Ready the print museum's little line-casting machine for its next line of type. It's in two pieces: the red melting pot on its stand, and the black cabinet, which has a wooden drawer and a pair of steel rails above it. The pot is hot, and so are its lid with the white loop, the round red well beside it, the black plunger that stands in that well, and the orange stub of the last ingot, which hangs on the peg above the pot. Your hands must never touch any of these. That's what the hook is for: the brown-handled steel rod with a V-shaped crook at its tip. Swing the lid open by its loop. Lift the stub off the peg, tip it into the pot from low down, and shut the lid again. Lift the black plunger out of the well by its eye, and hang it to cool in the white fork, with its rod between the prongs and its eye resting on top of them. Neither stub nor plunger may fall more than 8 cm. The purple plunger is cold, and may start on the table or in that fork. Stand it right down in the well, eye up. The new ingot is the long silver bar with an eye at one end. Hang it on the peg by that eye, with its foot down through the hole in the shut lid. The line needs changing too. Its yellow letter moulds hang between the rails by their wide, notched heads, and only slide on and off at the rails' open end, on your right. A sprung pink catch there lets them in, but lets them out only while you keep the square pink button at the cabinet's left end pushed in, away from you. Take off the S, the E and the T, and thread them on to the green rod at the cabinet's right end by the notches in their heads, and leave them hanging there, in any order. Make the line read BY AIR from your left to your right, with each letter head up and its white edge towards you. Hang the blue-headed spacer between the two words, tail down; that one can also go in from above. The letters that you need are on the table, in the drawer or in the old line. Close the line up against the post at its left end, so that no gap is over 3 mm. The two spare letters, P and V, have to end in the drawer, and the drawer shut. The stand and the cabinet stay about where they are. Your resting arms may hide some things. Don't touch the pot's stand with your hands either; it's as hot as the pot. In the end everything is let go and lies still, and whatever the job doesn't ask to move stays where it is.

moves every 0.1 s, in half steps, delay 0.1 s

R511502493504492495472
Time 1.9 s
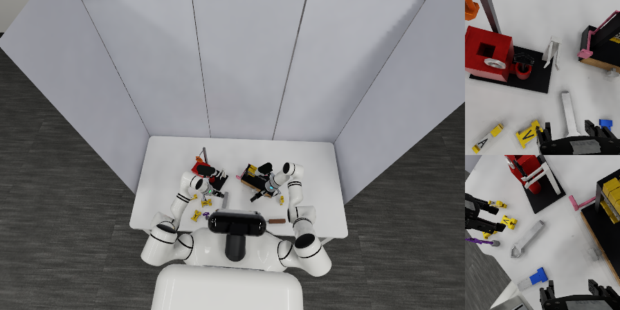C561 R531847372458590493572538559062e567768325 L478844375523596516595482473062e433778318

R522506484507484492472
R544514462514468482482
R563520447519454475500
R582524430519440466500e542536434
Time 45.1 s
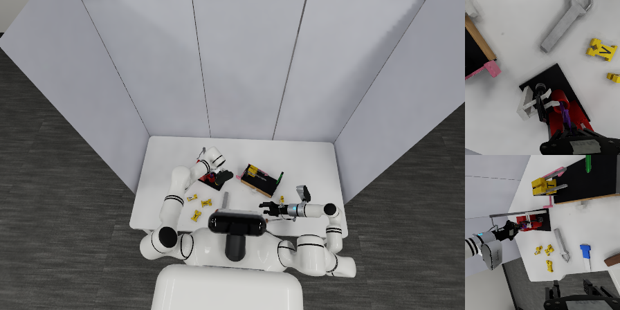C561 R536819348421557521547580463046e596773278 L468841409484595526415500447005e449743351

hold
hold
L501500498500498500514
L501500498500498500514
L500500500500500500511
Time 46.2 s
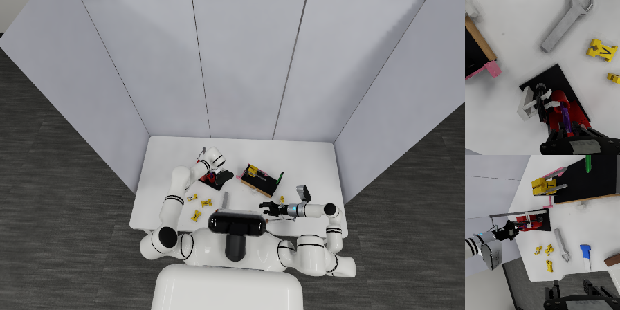C561 R536819348421557521547580463046e596773278 L469841409484595525416500446017e449742351

L506458489502496501500
L506452487503490499500
L512454481505476491500
L512458475507462485500
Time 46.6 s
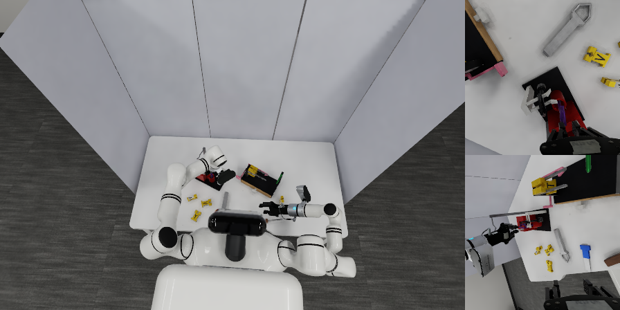C561 R536819348421557521547580463046e596773278 L470833406484595526420502440017e445739353

L514478464509446480518
L515494459510432474518
L518516449511424472512
L519530447510420470500
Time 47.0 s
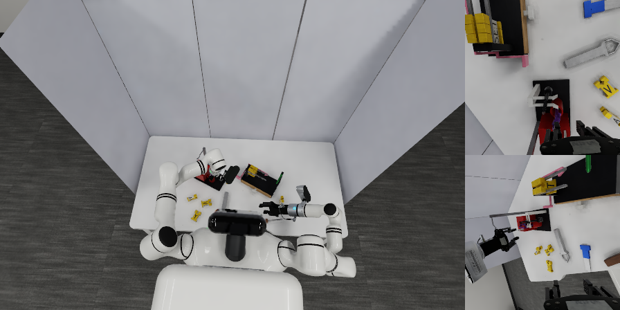C561 R536819348421557521547580463046e596773278 L474830398488596526457519412034e439739353

L523544442508420469500
L525550443506418468500e485570468
L525552441506418468500e489578461
L523552440504416468500
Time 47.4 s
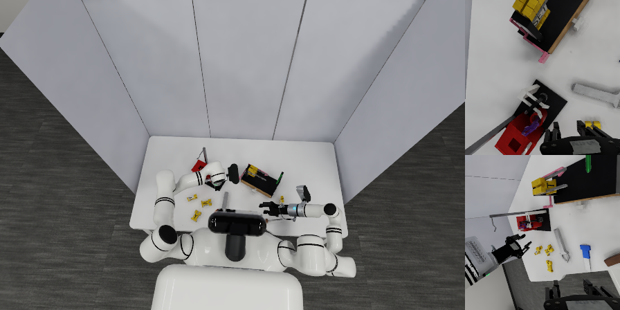C561 R536819348421557521547580463046e596773278 L478838388494596527522528406035e435750348

L526552439502418467500
L525552441502418469500
L525550443499422470500
L524546445499424470500
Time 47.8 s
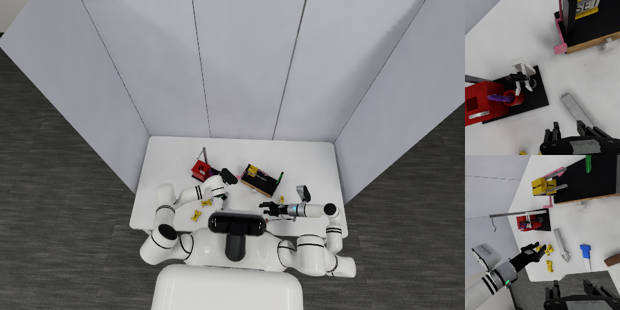C561 R536819348421557521547580463046e596773278 L483849376499596527578518440035e434764338

L520538456500438475500
L519530462499452479500
L512520476499468485500
L509512484499480491500
